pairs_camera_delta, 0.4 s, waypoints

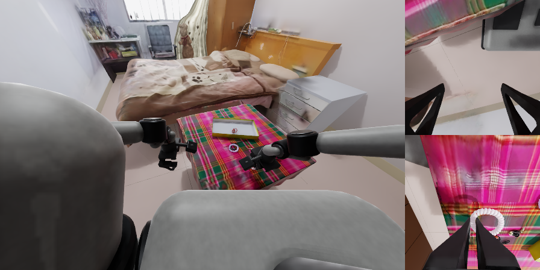R 249 148 517, -1 67 74, -32 -70 63, 9. L -132 112 513, -1 71 71, 2 71 -71, 89. Base. Camera 535, 1 -68 -73

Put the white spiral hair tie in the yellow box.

R: position x=+1 y=-3 z=-4 rotation rx=-0.1 ry=+0.1 rz=+0.2 grip=-9 | L: position x=+0 y=+0 z=+0 grip=-1 | base forward=+0 left=+0 turn_left=+0.0
